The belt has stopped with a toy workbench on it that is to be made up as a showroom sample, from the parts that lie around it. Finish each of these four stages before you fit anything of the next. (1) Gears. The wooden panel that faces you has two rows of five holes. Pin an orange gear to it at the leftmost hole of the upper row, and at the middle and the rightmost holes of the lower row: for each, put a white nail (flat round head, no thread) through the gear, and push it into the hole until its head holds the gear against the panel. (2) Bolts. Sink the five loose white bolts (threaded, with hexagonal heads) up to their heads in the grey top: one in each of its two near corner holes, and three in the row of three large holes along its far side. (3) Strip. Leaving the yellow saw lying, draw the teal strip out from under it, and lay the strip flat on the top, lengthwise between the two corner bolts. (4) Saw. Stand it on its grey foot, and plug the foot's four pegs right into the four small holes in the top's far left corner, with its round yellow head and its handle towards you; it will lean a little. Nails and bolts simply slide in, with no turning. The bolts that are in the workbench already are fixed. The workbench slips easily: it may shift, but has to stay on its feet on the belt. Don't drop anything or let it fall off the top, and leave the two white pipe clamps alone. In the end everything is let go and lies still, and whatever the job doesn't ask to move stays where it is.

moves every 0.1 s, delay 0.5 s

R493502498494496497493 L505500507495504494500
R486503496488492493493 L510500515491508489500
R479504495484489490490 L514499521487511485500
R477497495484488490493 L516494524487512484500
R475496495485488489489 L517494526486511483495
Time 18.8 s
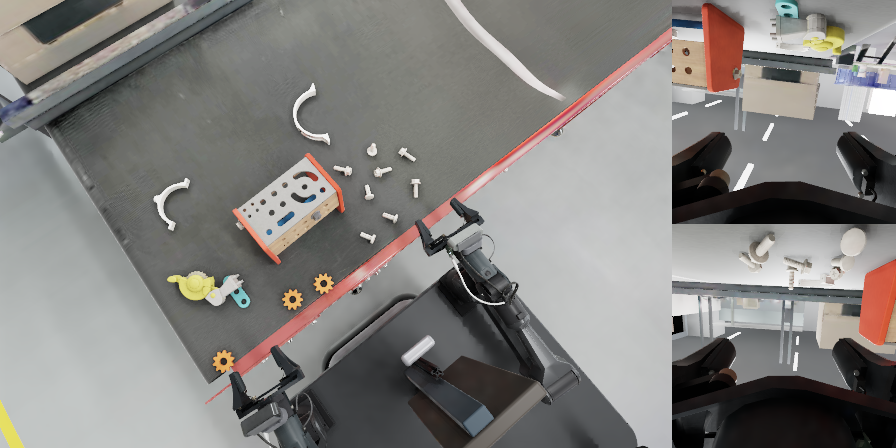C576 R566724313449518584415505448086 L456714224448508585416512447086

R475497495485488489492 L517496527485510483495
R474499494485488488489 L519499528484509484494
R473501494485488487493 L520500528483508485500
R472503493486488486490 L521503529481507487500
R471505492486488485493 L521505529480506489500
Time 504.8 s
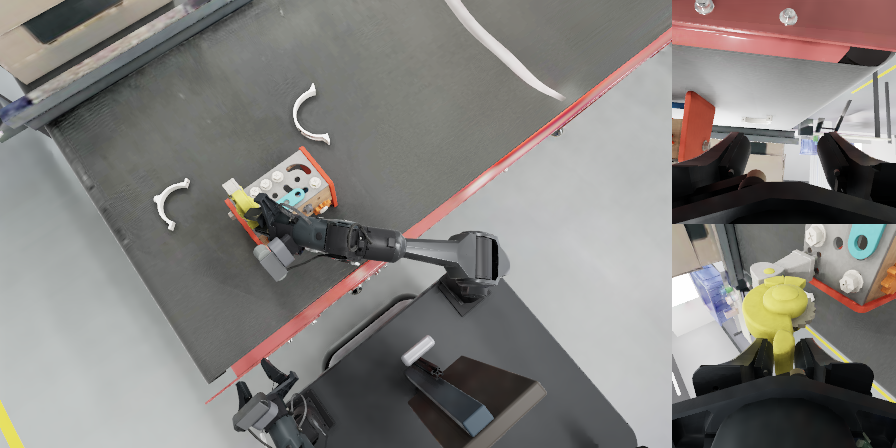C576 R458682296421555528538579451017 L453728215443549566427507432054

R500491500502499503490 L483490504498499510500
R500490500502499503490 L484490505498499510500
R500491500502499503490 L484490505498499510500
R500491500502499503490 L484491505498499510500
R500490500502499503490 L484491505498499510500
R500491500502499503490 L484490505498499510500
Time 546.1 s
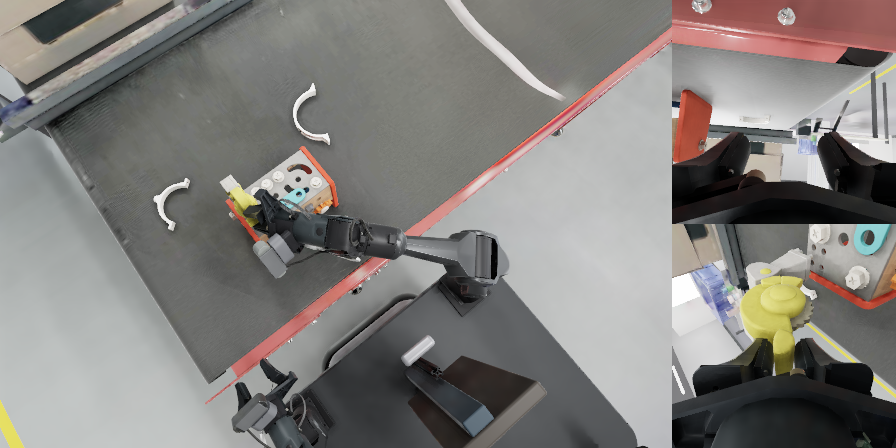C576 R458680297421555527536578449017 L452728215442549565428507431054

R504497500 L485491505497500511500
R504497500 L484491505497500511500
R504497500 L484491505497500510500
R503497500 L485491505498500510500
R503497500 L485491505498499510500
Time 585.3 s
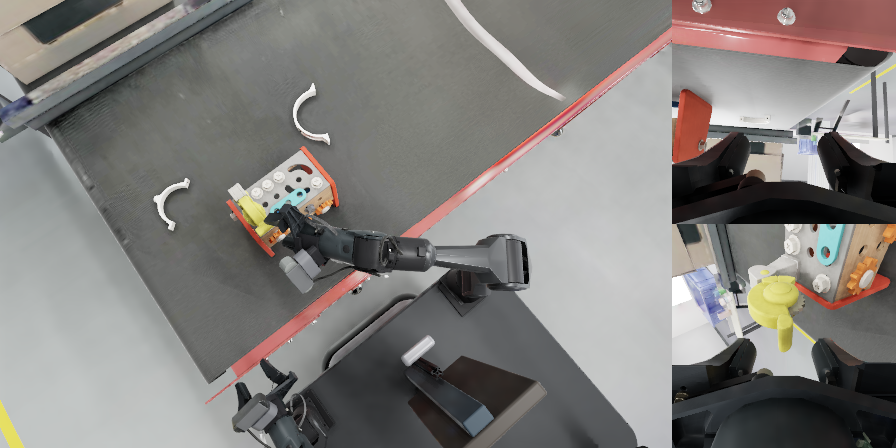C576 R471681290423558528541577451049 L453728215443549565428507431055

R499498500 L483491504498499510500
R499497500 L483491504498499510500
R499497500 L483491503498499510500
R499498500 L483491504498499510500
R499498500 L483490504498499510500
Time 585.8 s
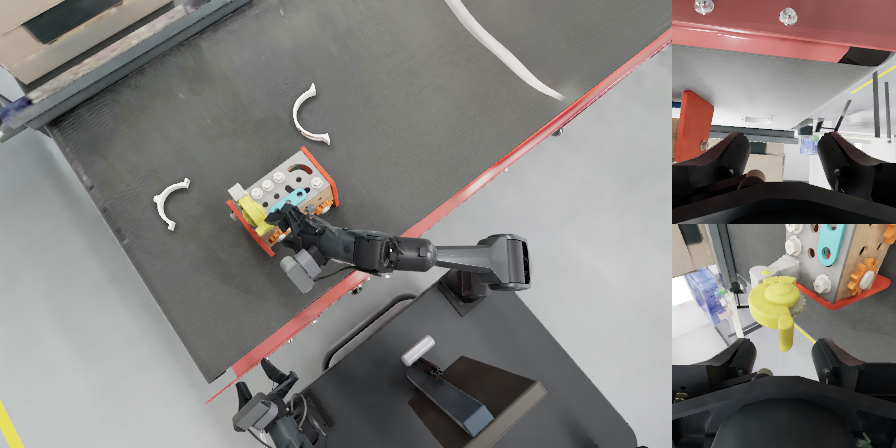C576 R471681290423558528540577451049 L453728215443549566427507432055

R499498500 L483491504498499510500
R499498500 L483491504498499510500
R499498500 L484490505498499510500
L484490505498500510500
L484491505497500511500
L484491505497500510500
R511506498493504500500 L484491505497500510500
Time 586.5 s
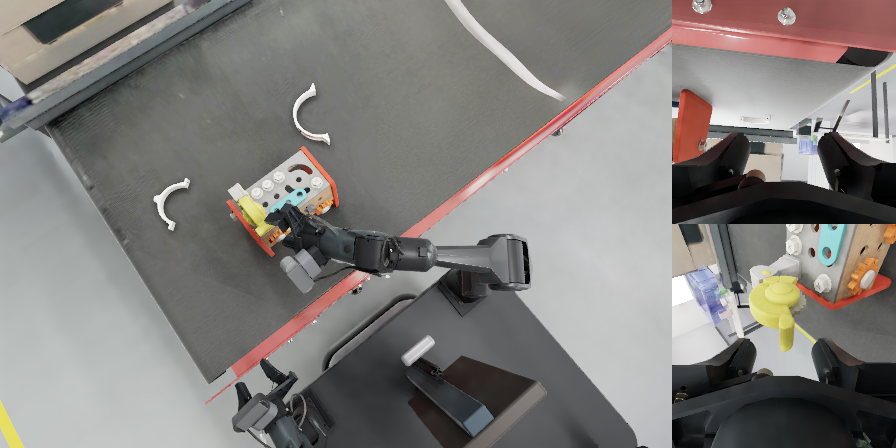C576 R471680290423557528540578451049 L453728215443549565428508431055

R523513495485508500500 L484491505498499510500
R531520493480511500493 L484490505498499510500
R533524492478512499493 L484490504497499510500
R530526492477512499492 L484491505497500510500
R528527492477512499500 L483491504498499510500
R525529492477513499494 L483491504498499510500
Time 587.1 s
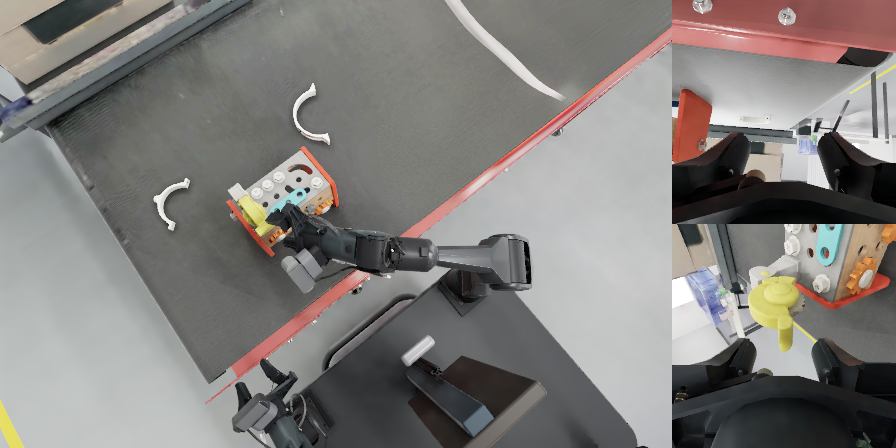C576 R473681290423558528539576448049 L453728215443549565428508431055

R522529493478514499500 L483490504498499510500
R519529494478515500494 L483491504498499510500
R517528494478515500500 L483491504498499510500
R514528495478515499494 L483491504498499510500
R511528495478515499500 L484490504498499510500
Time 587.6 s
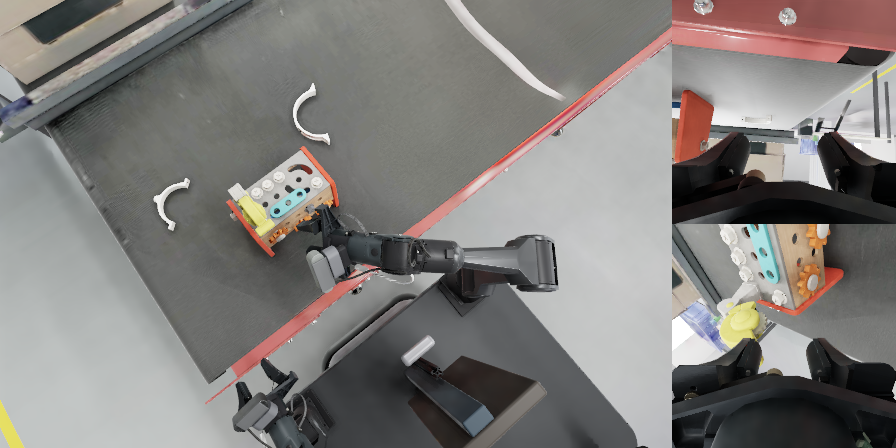C576 R486688287427564523527559424038 L453728215443549566427507432055

R509528496478515499494 L484490505498499510500
R507527496478516499495 L484491505498500510500
R504526496479516499494 L484491504498499510500
R502525497479516500500 L484490505498499510500
R500525497479516500494 L484491505498499510500
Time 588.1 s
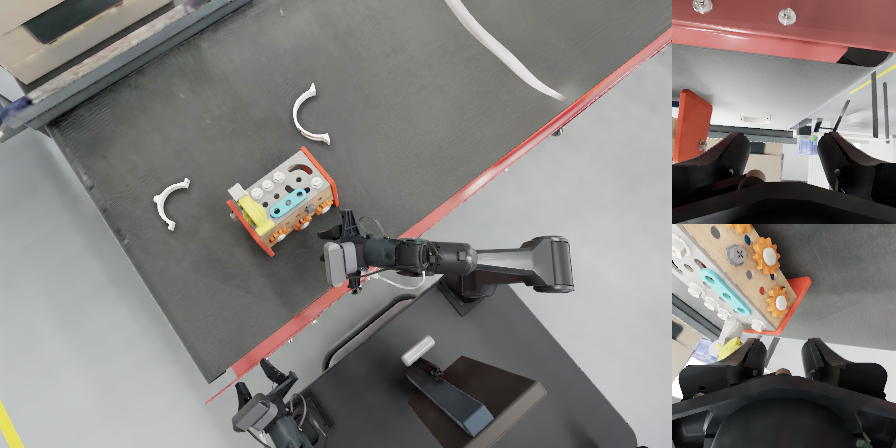C576 R495697285430569519509535407030 L453728215443549565428507431055

R498524498479517500495 L484491505498499510500
R495523498479517499493 L484491504498499510500
R492523499479517499500 L483491504497499510500
R489525499479517499494 L483491504498499510500
R487527500479517499500 L483491504498499510500
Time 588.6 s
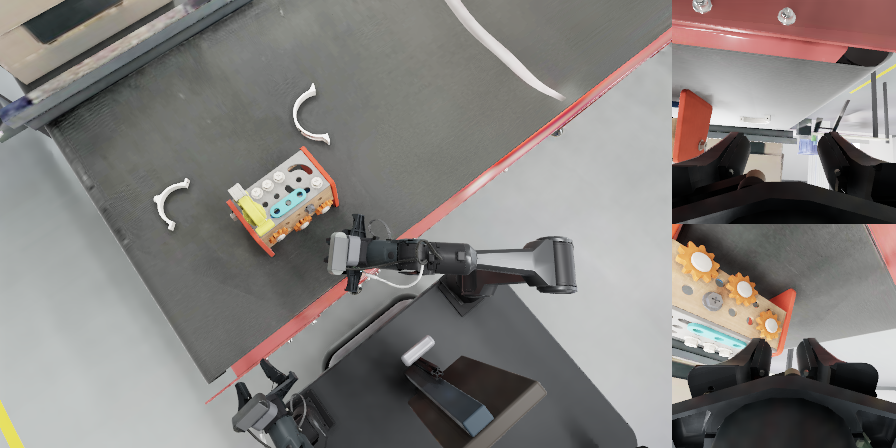C576 R498704283432572515487509401021 L453728215443549566428507431055

R484526500480517499500 L483491504498499510500
R482525501480517499500 L483491504498499510500
R479524502480517499500 L483491503498498510500
R476522502480517500500 L483491503498498510500
R473520503480517501500 L483491504498499510500
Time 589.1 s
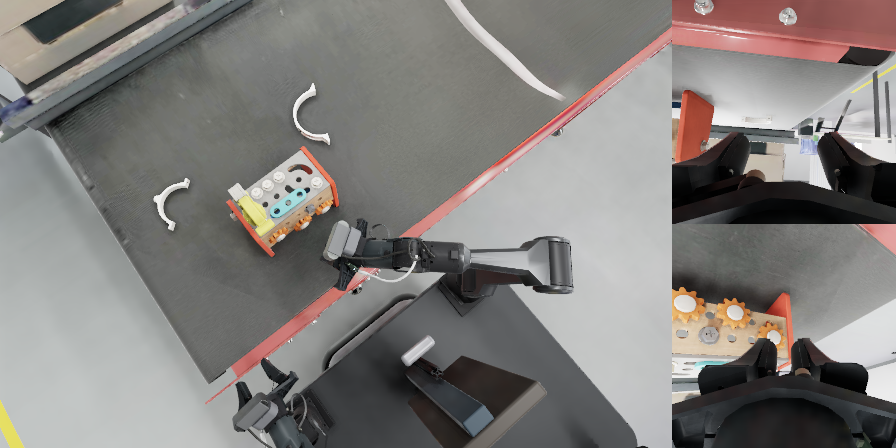C576 R496708283432572512465482408011 L453728215443549566427507432055

R471519504480517501500 L483490504498499510500
R469519505480518502500 L483491504498499510500
R470518505481517502500 L483491503498498510500
R477515504486512501500 L482491503498498510500
R481512505490509500500 L483491504498498510500
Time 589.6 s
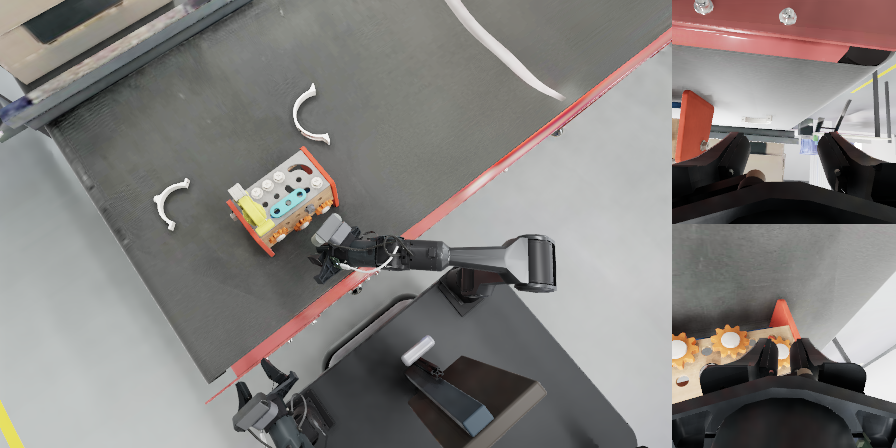C576 R488715283433573510446460426010 L453728215443549566427507432055

R484511506492507500500 L483491504498499510500
R485510507493506500500 L483491504498499510500
R487509507494505500500 L483491503498498510500
R489508505495504500500 L483491503498498510500
R491507506496503500500 L482491503498498510500
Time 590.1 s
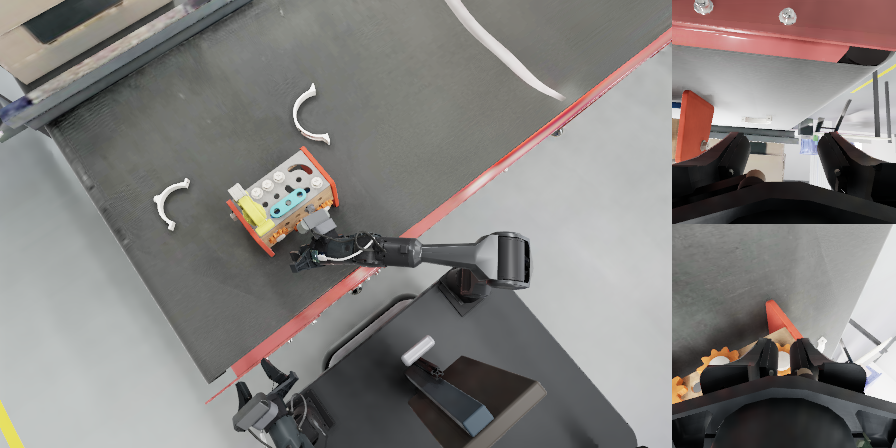C576 R478720285432573508434444450010 L453728215443549566427507432055

R492506507497502500500 L482491503498498509500
R493505508 L483491503498498509500
R493505508 L483491503498498509500
R495504505 L482491503498498509500
R497504503 L482491503498498510500
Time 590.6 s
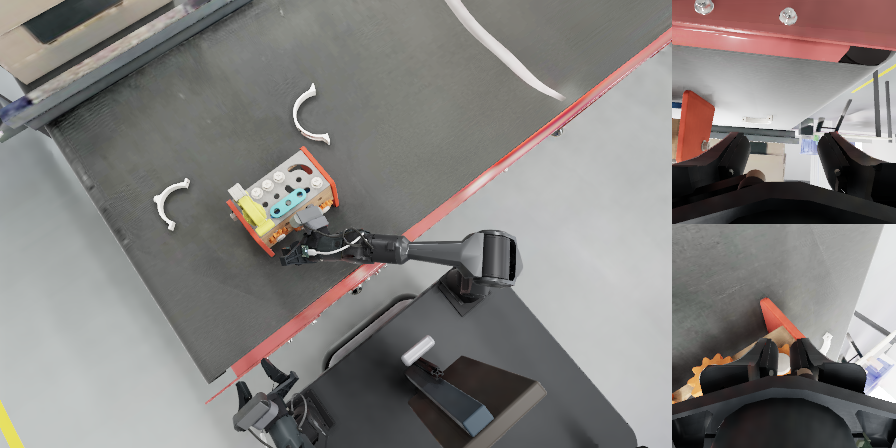C576 R473722287432573508432440458010 L453728215443549566427507432055

R499503501 L482491503498498510500
R499503501 L482491503498498510500
R499503501 L482491503498498509500
R499503501 L482491503498498509500
R499503501 L482491503498498509500
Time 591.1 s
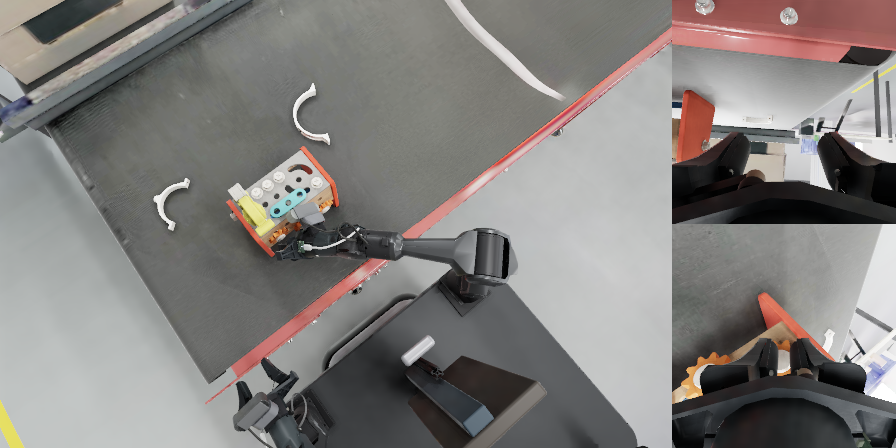C576 R470723289431572508431439460010 L453728215443549566427507432055

R499503501 L482491503498498509500
R500502501 L482491503498498510500
R500502500 L482491503498498510500
L482491503498498510500
L482491503498498510500
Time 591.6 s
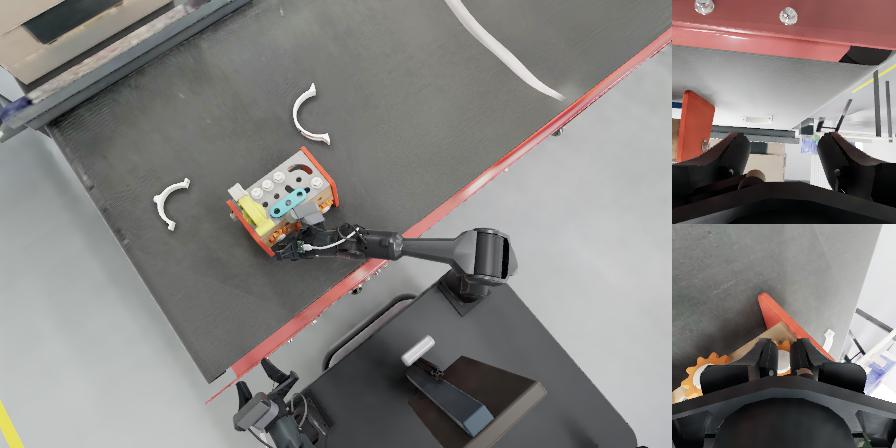C576 R470723289431572508431439460010 L453728215443549566427507432055

L482491503498498510500
L482491503498498510500
R498501503 L482491503498498509500
R496502506 L482491503498498509500
R495502508 L482491503498498509500
R495502507 L482491503498498509500
R496502506 L482491503498498510500
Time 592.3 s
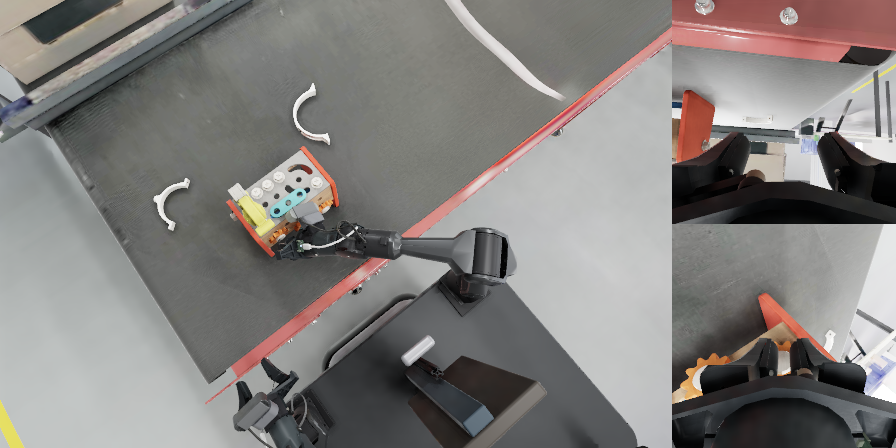C576 R470724290432573508431439460010 L453728215443549566427507432055

R497502505 L482491502498498510500
R497502506 L482491502498498510500
R498501505 L482491503498498510500
R500501504 L482491503498498510500
R500501503 L482491503498498510500
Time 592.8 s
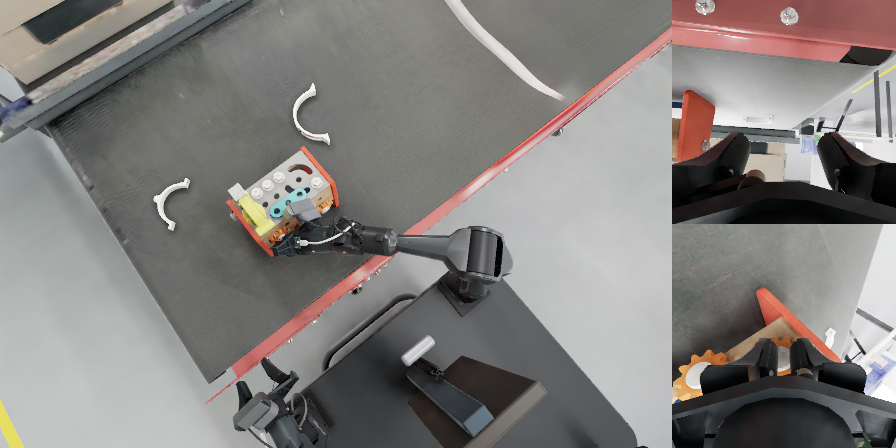C576 R468724292431572508431439460010 L453728215443549566427507432055

R501501503 L482491503498498510500
R501500503 L482491503498498510500
R501500503 L482491503498498510500
R501500503 L482491503498498509500
R501500503 L482491503498498509500
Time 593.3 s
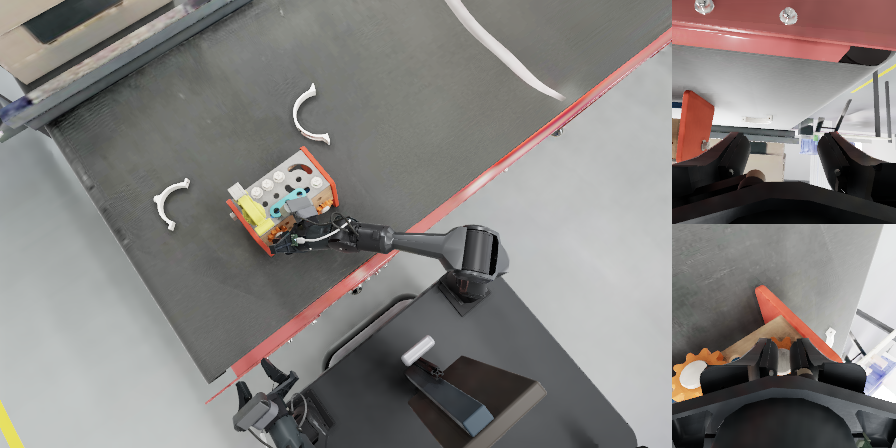C576 R467725293431573507431439460010 L453728215443549566427507432055

R501500503 L482491503498498509500
R501500503 L482491503498498509500
R501500503 L482491503498498510500
R501500502 L482491503498498510500
L482491503498498510500
L482491503498498510500
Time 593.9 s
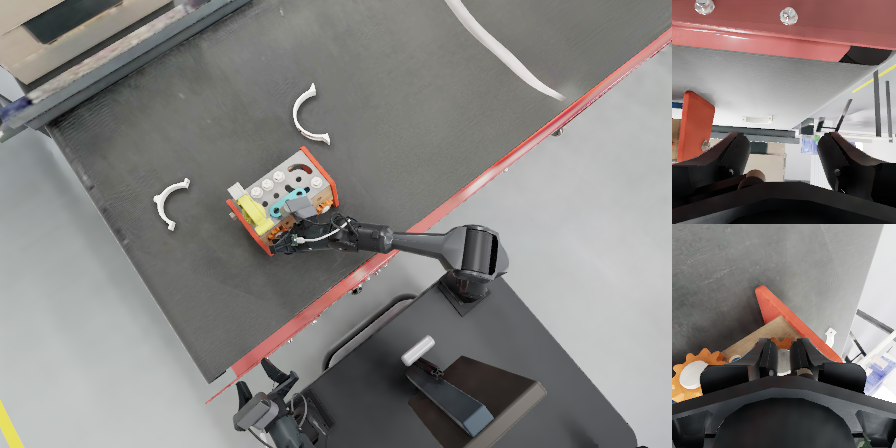C576 R466725293432573507431439460010 L453728215443549566427507432055

L482491503498498510500
R503499497 L482491503498498510500
R505497493500501500500 L482491503498498509500
R513498486501501498500 L482491503498498509500
R520499480502500497500 L482491503498498509500
R526504485506497492511 L482491503498498509500
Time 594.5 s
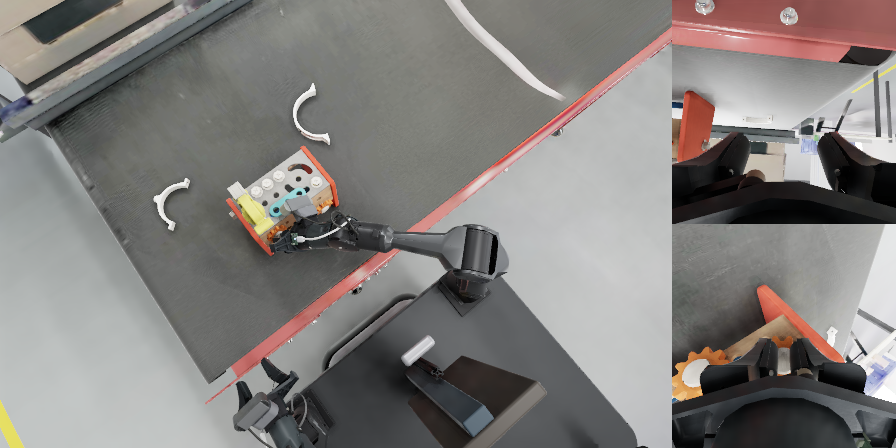C576 R467725294432573507431439460010 L453728215443549566427507432055

R528511492510494487511 L482491502498498510500
R531515501513493483519 L482491502498498510500
R534517507515493481514 L482491502498498510500
R536515511515494480520 L482491503498498510500
R537514514516494479513 L482491503498498510500
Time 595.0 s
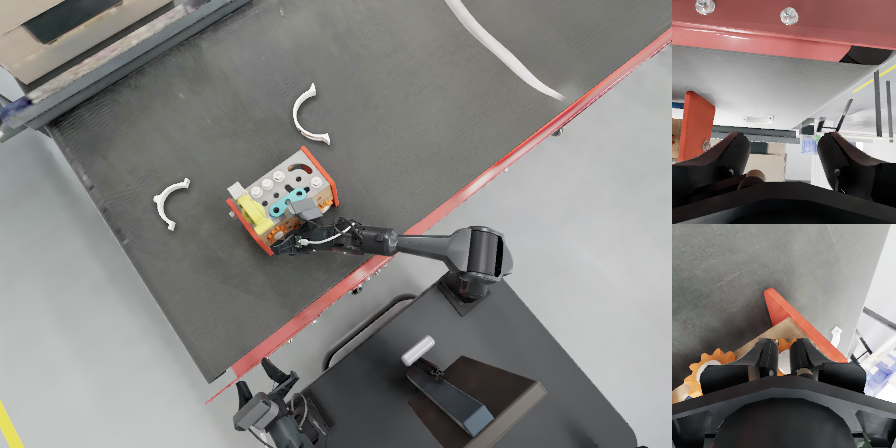C576 R470725292434574510429442461012 L453728215443549566427507432055

R536511515516495480513 L483491503498499510500
R534509515515496481507 L482491503498499510500
R530507512513497484500 L482491503498498510500
R524506512511497486500 L483491503498498510500
R519505512509498488500 L483491504498499510500
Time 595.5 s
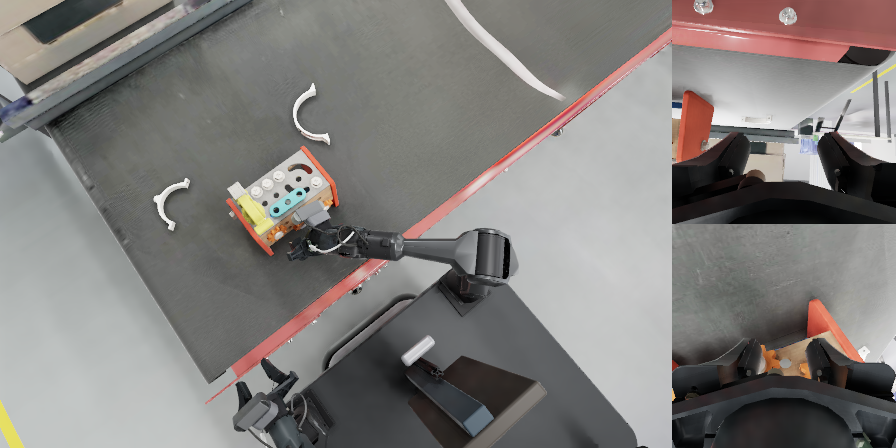C576 R481730295449584518423465447041 L453728215443549566427507432055

R517504512508498489500 L483491504498499510500
R514504511507499490500 L483491504498499509500
R512504509506499492500 L483491504498499509500
R509505509504500493500 L483491504498499509500
R506507509503500493500 L483491504498499510500
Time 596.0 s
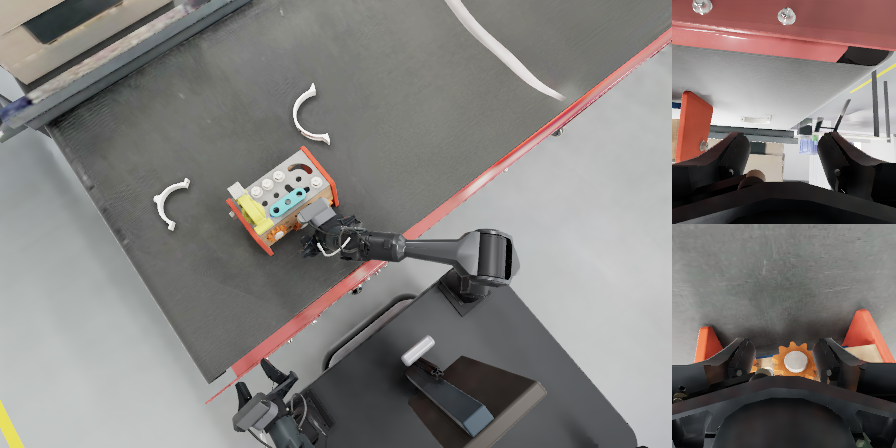C576 R490731301463588529421487440051 L453728215443549566427507432055

R504507509503500494500 L483491504498499510500
R504508508503500494500 L483491504498499510500
R506507505502500494500 L483491504498499510500
R507506504502500494500 L483490504498499510500
R507506502502500495500 L483490504498499510500
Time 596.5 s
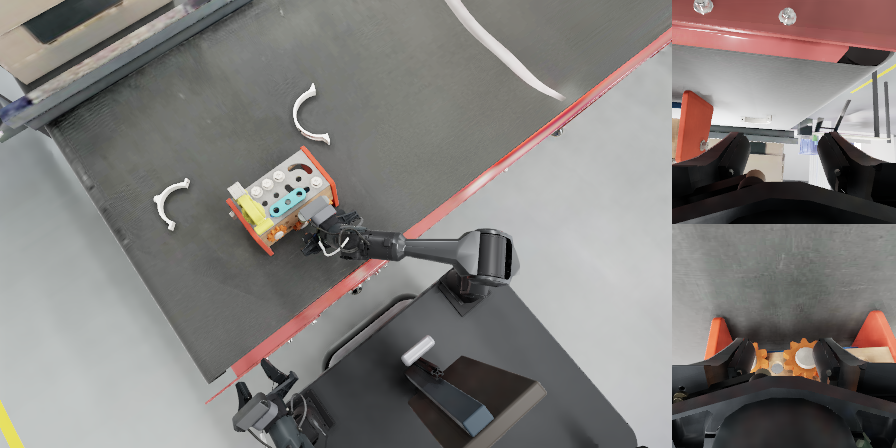C576 R491731303466588533422493438051 L453728215443549566427507432055

R508506501502500495500 L484491504498499510500
R508506501502500494500 L484491505498499510500
R508507501502500494500 L484490505498500510500
R508507501502500494500 L484491504498499510500
R509506501502500495500 L484491504498499510500
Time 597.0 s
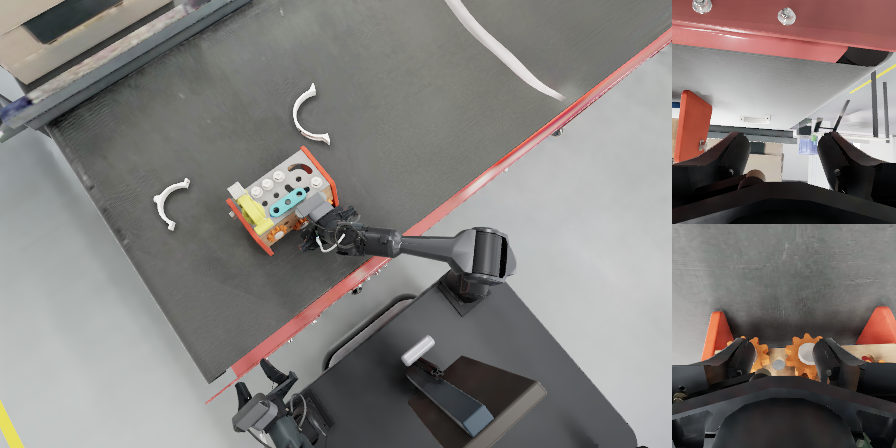C576 R490731306467588533422494438051 L453728215443549565428507431055

R509506501502500495500 L484491504498499510500
R509506501502500495500 L484491505498499510500
R509506501502500495500 L484490505498499510500
R509506501502500495500 L483491504498499510500
R509506501502500495500 L483491504498499510500
R508505501502500495500 L483490504498499510500
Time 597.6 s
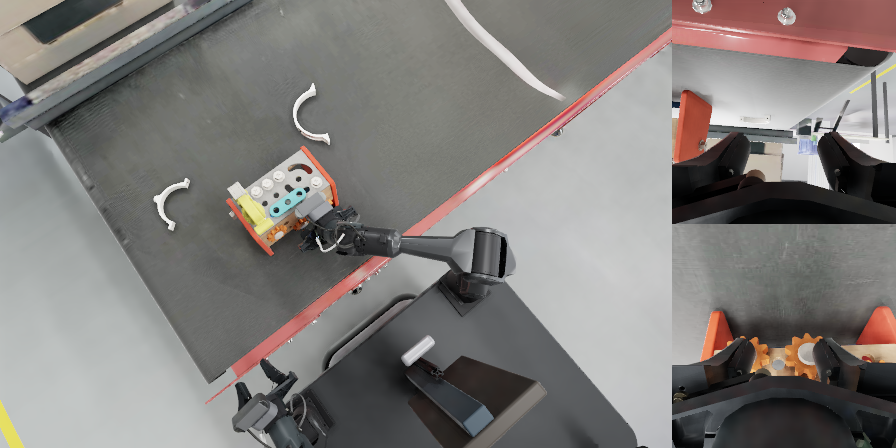C576 R490731306467588533422494438051 L453728215443549565428507431055

R506504500501501496500 L483491504498499510500
R504503499 L482491503498499510500
R502502499 L482491503498498510500
R502502499 L483491504498499510500
R502502499 L483491504498499510500
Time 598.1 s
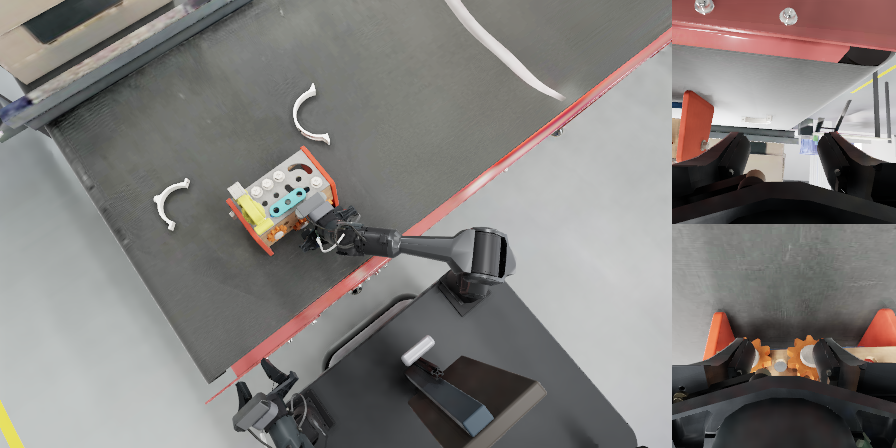C576 R491732306468589534422496438051 L453728215443549566427507432055

R501502499 L484491505498499510500
R501502500 L484491504498499510500
R502502500 L484490504497499510500
R501502499 L484491504498499510500
R501502499 L484491504498499510500
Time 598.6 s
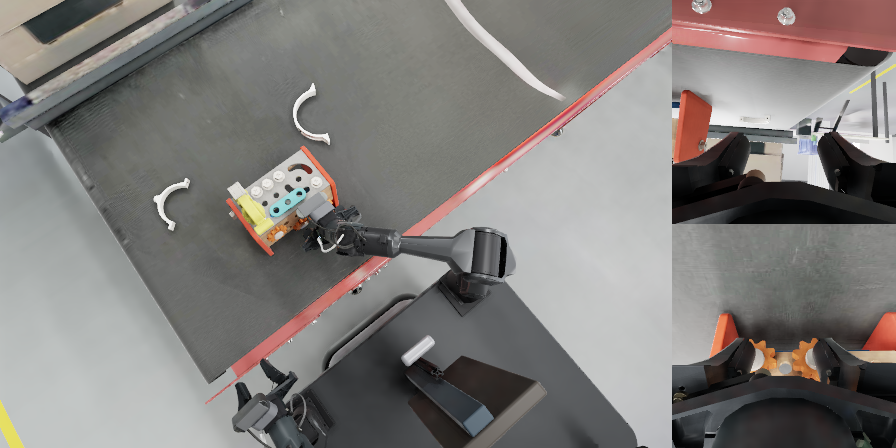C576 R492732306470589535422498438051 L453728215443549565428507431055

R501502499 L483491504498499510500
R501502499 L483491504498499510500
R501502500 L483491504498499510500
R499502502 L483491504498499510500
R497502505 L483491503498499510500
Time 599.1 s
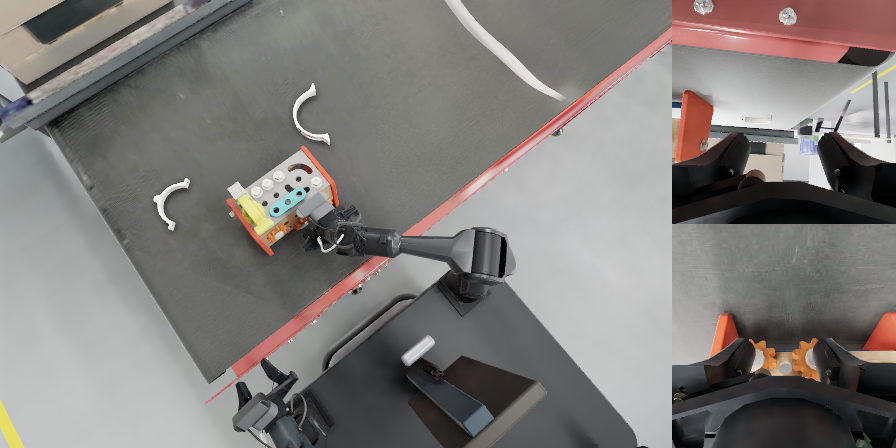C576 R492732306470589535422498438051 L453728215443549566427507432055

R495502507 L483491504498499510500
R494501507 L483491504498499510500
R495501507 L483491504498499510500
R495500507 L483490504498499510500
R495500507500499500500 L484490504498499510500
R495500506 L484491505498499510500
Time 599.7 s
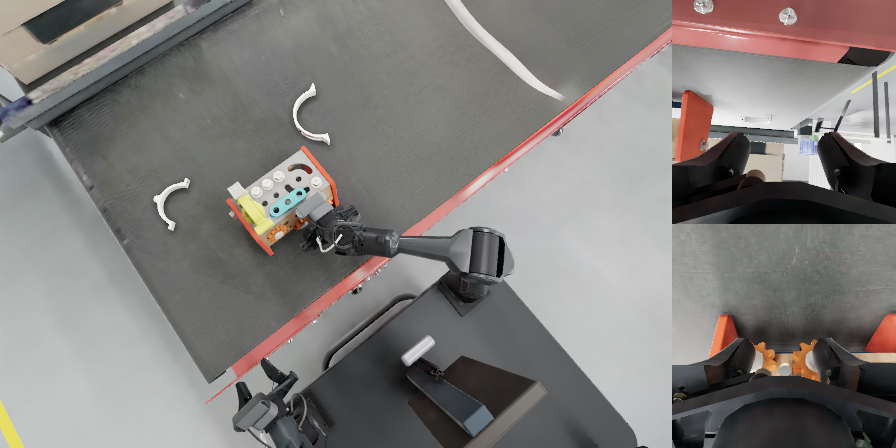C576 R491733307471589535421498438051 L453728215443549566428507432055

R496500504 L484491505497500510500
R497499502 L484491504497499510500
R497499502 L484490505498499510500
R497498502 L484491504498499510500
R497498502 L483491504498499510500
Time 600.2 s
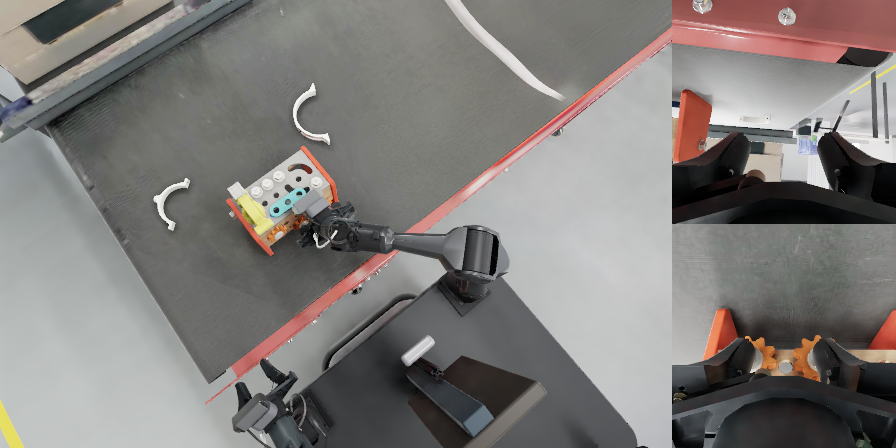C576 R490734309472589535422499438051 L453728215443549565428508431055

R498498502 L483491504498499510500
R498498502 L483491504498499510500
R497498502 L483490504498499510500
R497498503 L483491504498499510500
R498498502 L483491504498499510500
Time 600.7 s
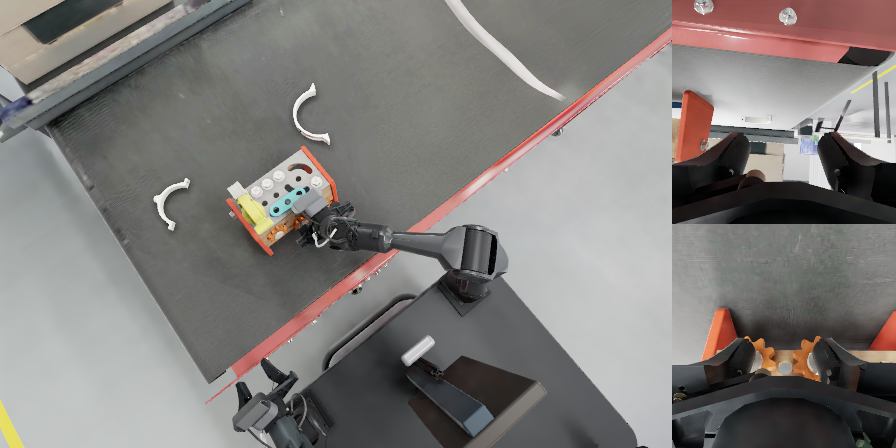C576 R489734309472589535422499438051 L453728215443549566427507432055

R497498502 L483491504498499510500
R497498502 L483490504498499510500
R498498502 L483491504498499510500
R500497500 L484491504498499510500
R502496497 L484491505498500510500
R506496493 L484491505497500510500
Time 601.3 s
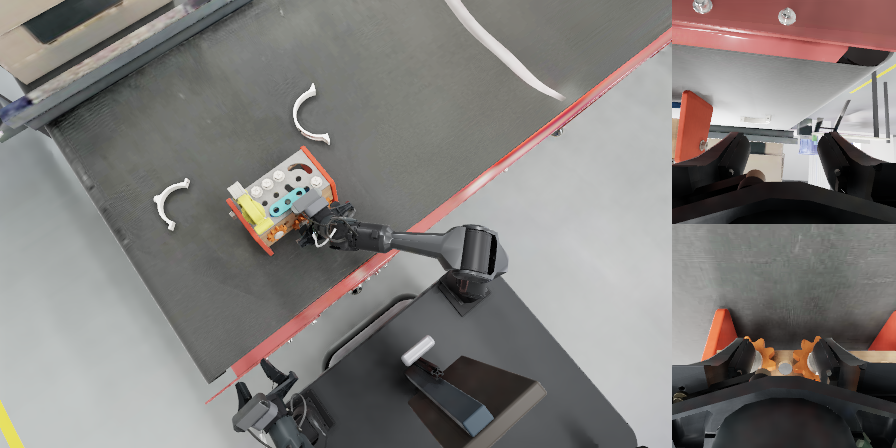C576 R489734309472590535422499438051 L453728215443549566428507431055

R508495489 L484491505497500510500
R508494489 L484490505498499510500
R507493490 L484490505498499510500
R506494491 L484491504497499510500
R505494493 L484491505497499510500
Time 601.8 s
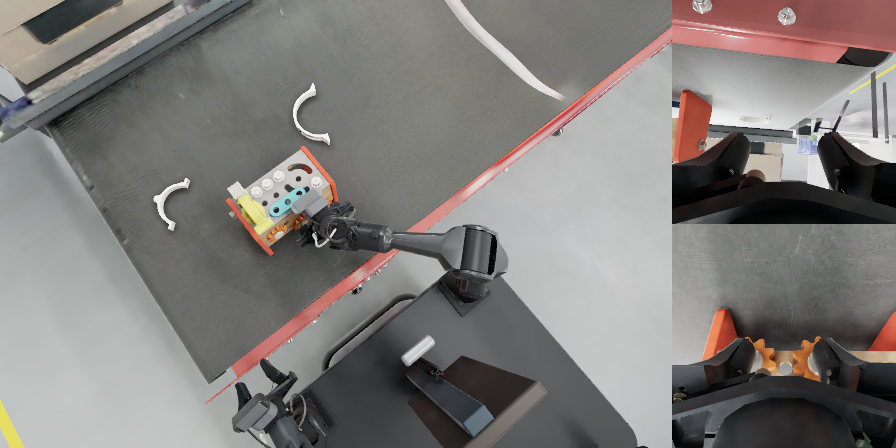C576 R490734309472590535422500438051 L453728215443549565428508431055

R501496498 L484491504498499510500
R499497502 L483491504498499510500
R498498504 L483491504498499510500
R497498502 L483491504498499510500
R497497502 L483491504498499510500
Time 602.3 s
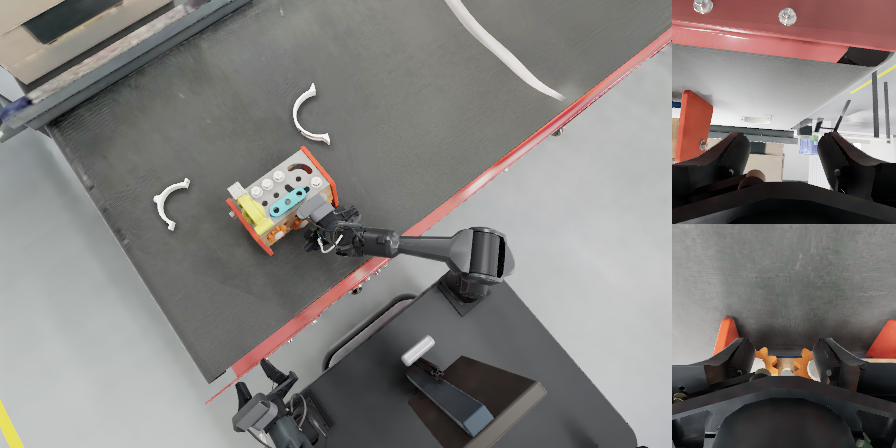C576 R493733306472590534422499438051 L453728215443549566427507432055

R498497502 L483490504498499510500
R498498502 L483491504498499510500
R499499502 L483491504498499510500
R498499502 L483491504498499510500
R498499502 L483491504498499510500
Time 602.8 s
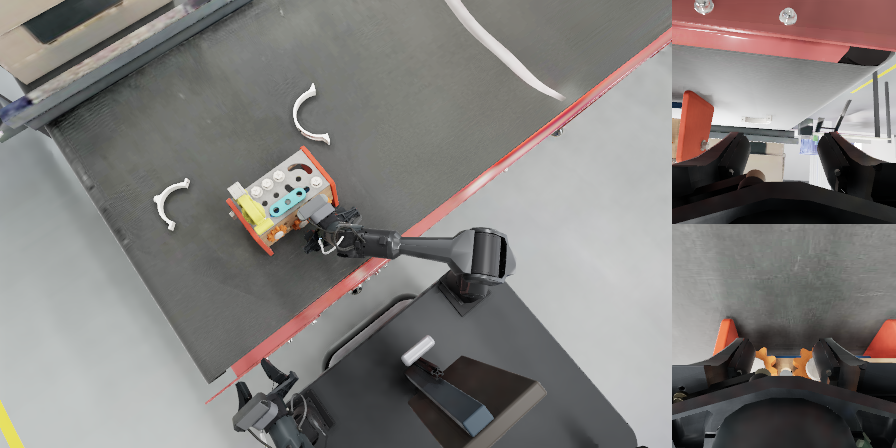C576 R493733305472589534422499438051 L453728215443549566427507432055

R498499501 L483491504498499510500
R498499501 L483491504498499510500
R498499501 L484491504498499510500
R498499501 L484490505498500510500
R499499501 L484491505497500510500
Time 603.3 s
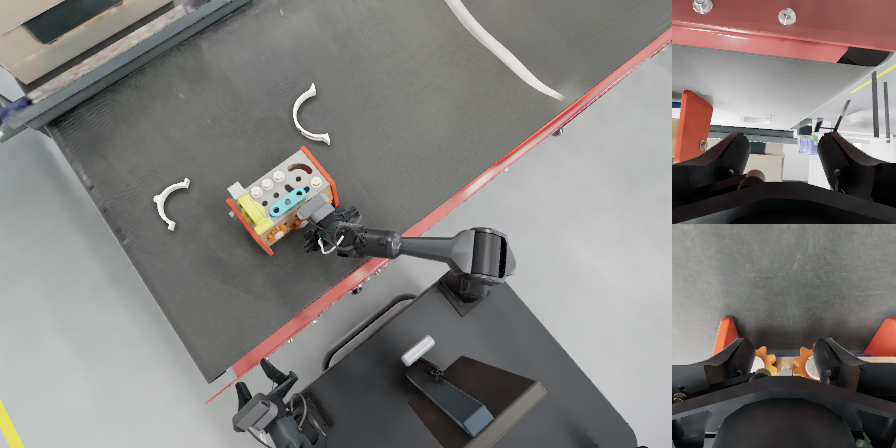C576 R493733306471589534422499438051 L453728215443549566428507431055

R499499501 L484491505497500510500
L484490504498499510500
L484490505498499510500
R497500504 L484491505498499510500
R494500507 L483491504497499510500
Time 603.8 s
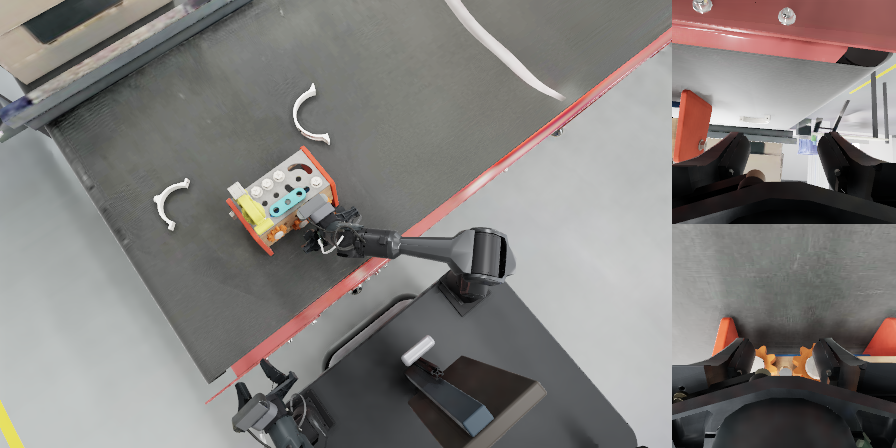C576 R493733306471589535422499438051 L453728215443549566428508431055

R495500506 L484491504497499510500
R495501505 L484490504498499510500
R495501505 L484490504498499510500
R495501505 L483491504498499510500
R495501505 L483491504498499510500
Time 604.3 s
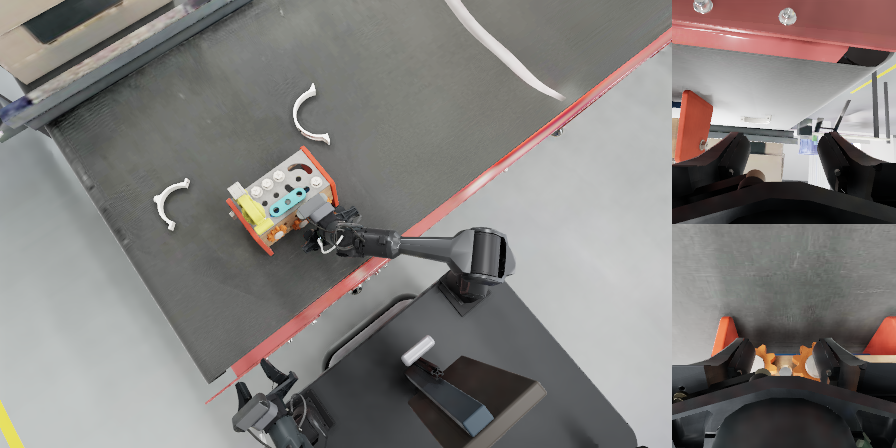C576 R492733306471589535422499438051 L453728215443549566428507431055

R494501505 L483491504498499510500
R495501504 L483491504498499510500
R496500503 L483491504498499510500
R497499502 L483490504498499510500
R498499501 L483491504498499510500
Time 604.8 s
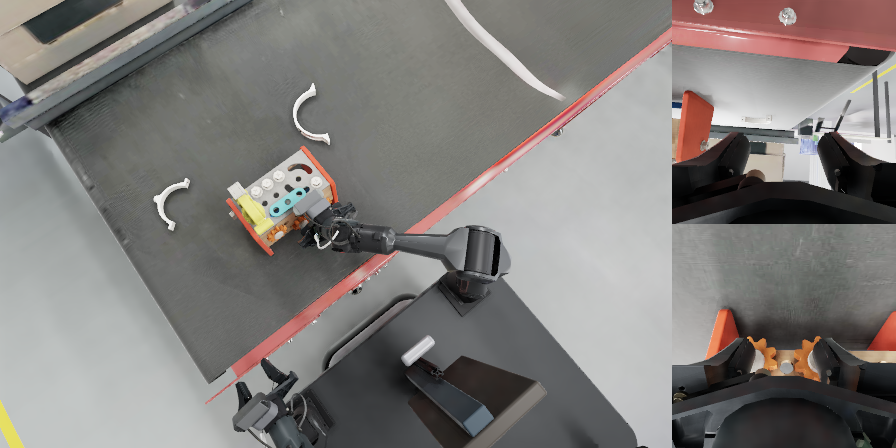C576 R490733309472589535422500438051 L453728215443549566427507432055

R498499501 L483490504498499510500
R498499501 L484491504498499510500
R498499501 L484491505498499510500
R498499501 L484491505498499510500
R498499501 L484491505498499510500
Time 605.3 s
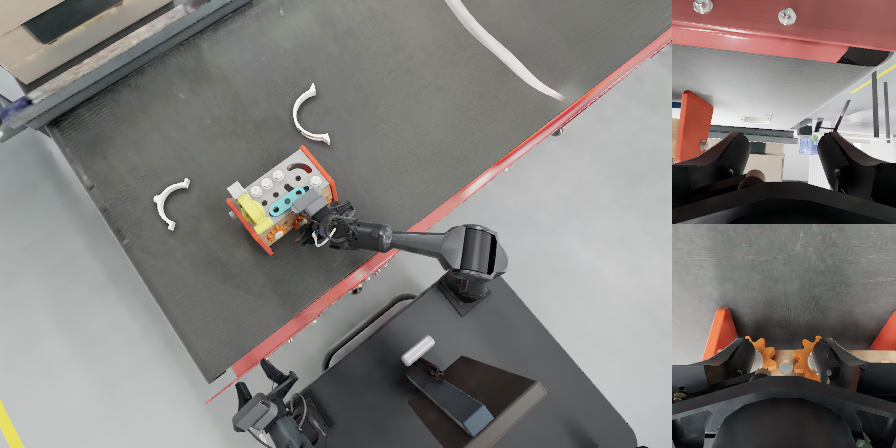C576 R489734310472589535422500438051 L453728215443549566428507431055

R498499501 L484490505498499510500
R498499501 L483491504498499510500
L483491504498499510500
L483491504498499510500
L483491504498499510500
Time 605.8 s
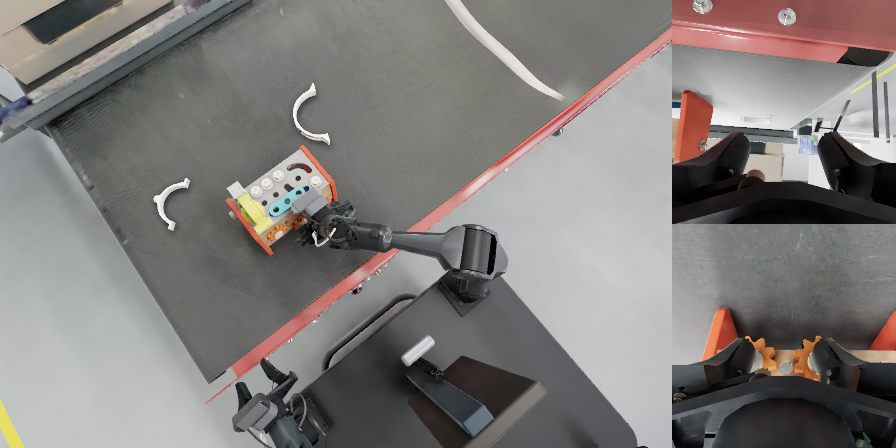C576 R489734310472589535422500438051 L453728215443549566428507431055

L482491503498498510500
R502498497 L482491503498498510500
R505496494500499500500 L482491503498499510500
R516496485 L482491503498499510500
R527495476 L483491504498499510500
R538496475 L483491504498499510500
R542498477 L484491505498499510500
R542500482 L484491505498500510500
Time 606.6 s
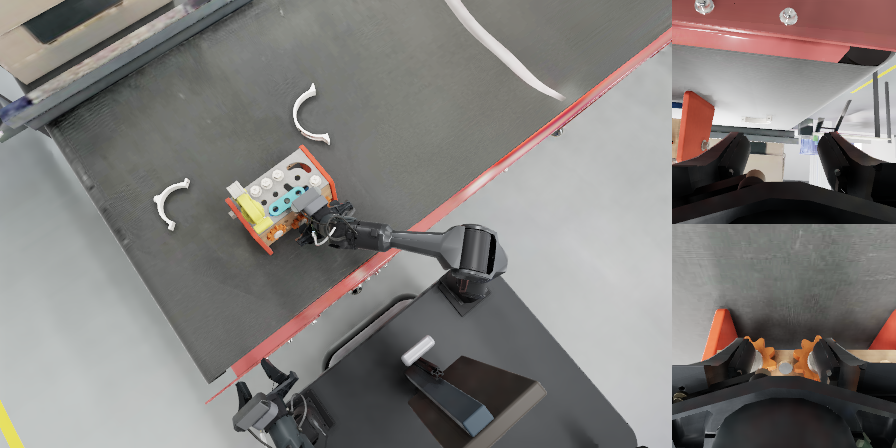C576 R489734310472589535422499438051 L453728215443549566427507432055

R532501487 L484490505497500510500
R528502490 L484491505498500510500
R525503490 L484491505498499510500
R525504490 L484490505498499510500
R522505492 L484490505498500510500
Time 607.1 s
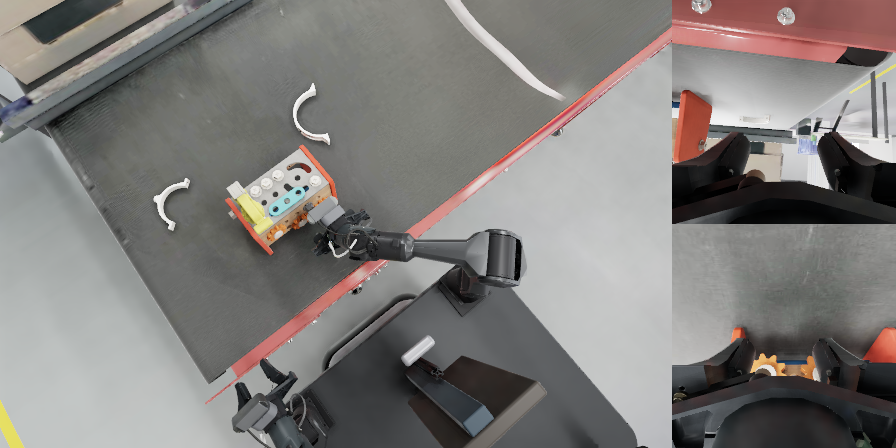C576 R500732303470589534422498437051 L452728215442549565428507431055

R519505493 L484491505498500510500
R517505494500500497500 L484491505498500510500
R515506494500500497500 L484491505498499510500
R515506495500500496500 L484491505497500510500
R515507495500500496500 L485490505497500510500
